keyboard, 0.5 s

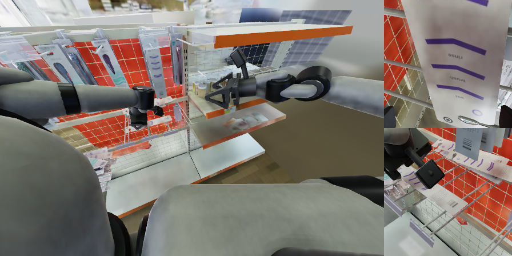R 71 201 372, -88 31 36, 38 1 93, 89. L -268 382 408, -42 90 15, 31 29 -90, 64. Base. Camera 1221, 0 72 69, 100 0 0

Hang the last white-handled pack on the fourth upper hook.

L> d19 r5 s2 i4 q3 l18
